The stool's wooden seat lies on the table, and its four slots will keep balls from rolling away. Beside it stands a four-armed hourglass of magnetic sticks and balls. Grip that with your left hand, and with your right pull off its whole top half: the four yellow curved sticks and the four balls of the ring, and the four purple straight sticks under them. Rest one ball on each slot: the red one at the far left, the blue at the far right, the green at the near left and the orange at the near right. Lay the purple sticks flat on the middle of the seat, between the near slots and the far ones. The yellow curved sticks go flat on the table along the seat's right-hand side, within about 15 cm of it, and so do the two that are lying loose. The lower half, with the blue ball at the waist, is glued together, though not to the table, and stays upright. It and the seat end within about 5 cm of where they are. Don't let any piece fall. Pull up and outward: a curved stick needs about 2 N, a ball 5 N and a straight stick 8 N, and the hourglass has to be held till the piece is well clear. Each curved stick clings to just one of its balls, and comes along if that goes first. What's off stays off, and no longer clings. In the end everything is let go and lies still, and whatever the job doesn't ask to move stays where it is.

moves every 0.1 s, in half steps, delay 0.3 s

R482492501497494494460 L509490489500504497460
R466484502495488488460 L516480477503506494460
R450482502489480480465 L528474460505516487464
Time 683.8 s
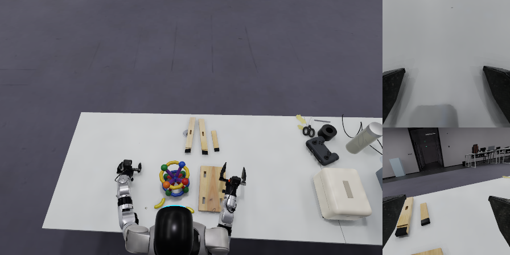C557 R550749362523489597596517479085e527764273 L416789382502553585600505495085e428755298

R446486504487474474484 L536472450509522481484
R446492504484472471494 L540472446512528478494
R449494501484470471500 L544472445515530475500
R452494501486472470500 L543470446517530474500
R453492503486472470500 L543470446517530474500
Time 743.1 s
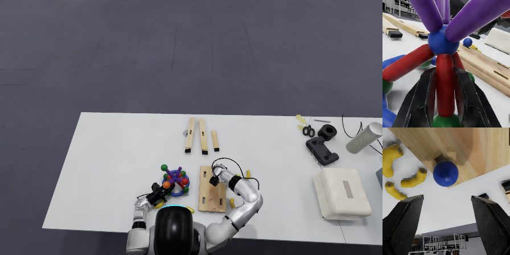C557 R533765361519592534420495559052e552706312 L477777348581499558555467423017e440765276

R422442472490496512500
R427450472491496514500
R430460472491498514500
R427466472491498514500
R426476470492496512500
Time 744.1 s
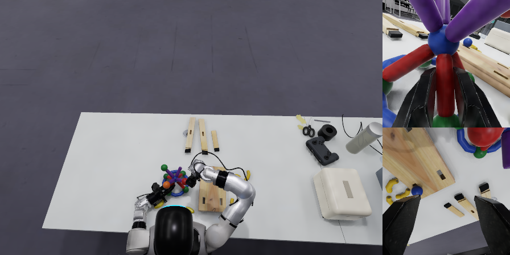C557 R501745348502597523417489555055e542696316 L477777348581499558555467423017e440765276

R426500476494498514500
R429506479492500512500
R424504483494500514500
R423504485495498515500
R432508489497500514500
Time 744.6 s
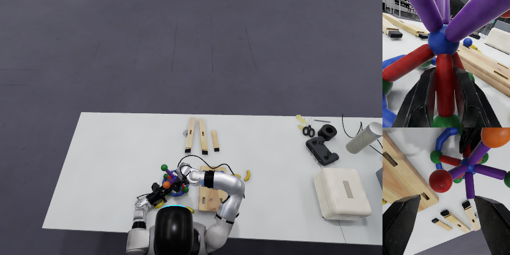C557 R484746342493598517417485553055e532694320 L477777348581499558555467423017e440765276

R441514492495500513500
R456520497498500510500
R469522502498500507500
R480522505
R487522507
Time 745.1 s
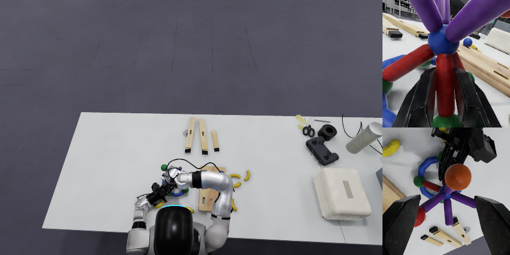C557 R470749339485598513417481552055e523696323 L477777348581499558555467423017e440765276

R494518508
R494516508
R496510507
R497510506
R498510507
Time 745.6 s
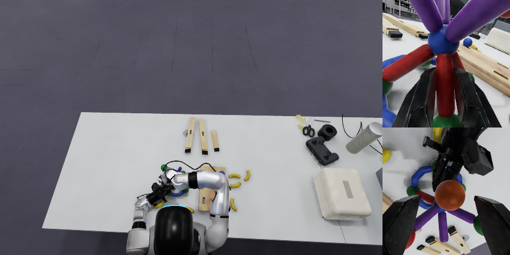C557 R468754339484598512417480553055e520700324 L477777348581499558555467423017e440765276

R497514506
R496514507
R497508506
R497502506
R498498504
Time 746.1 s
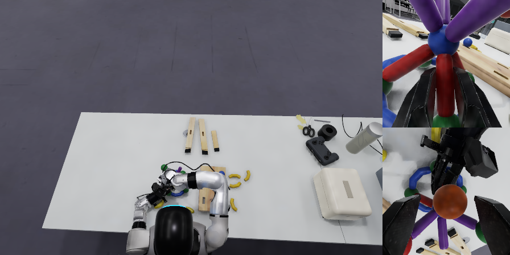C557 R467757339484598512417480553055e519701325 L477777348581499558555467423017e440765276

hold
R497498503503500500460
R496496504503500500460
R496494501501500501460
R496492498501500501467
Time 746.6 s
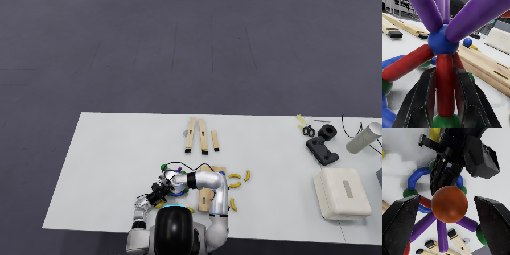C557 R467757340484598512418480553043e519702325 L477777348581499558555467423017e440765276

R492484491501500501467
R486476485501500501467
R478462468
R475450455
R511468457
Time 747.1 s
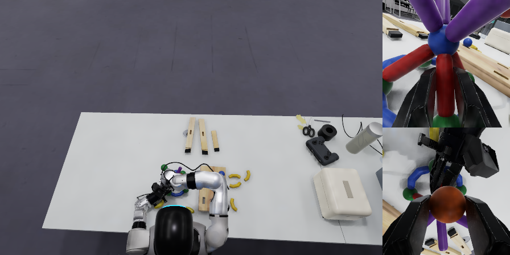C557 R466756339485598514418479554033e519700324 L477777348582499558554467423017e440765276

R544486465497498500490
R570506476496496498490
R571518480496494496490
R574524483496492496490
R577528486497492494490
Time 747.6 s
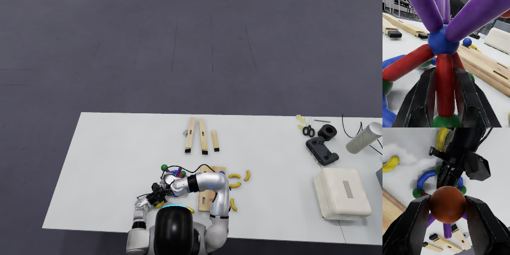C557 R471750333484598513418479553033e523697323 L477777348582499558554467423017e440765276

R577528489497490494490
R575528487496490493490
R574528486496490493490
R576530484496490493490
R576532484496490493490
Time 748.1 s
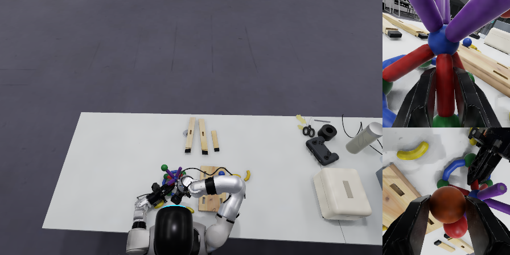C557 R488755331487599511416483552033e538698319 L477777348582499558554467423017e440765276

R576532484495490491490
R574532486495490491490
R575532487493488493490
R575532487493488493490e543522452
R577532491493490493490
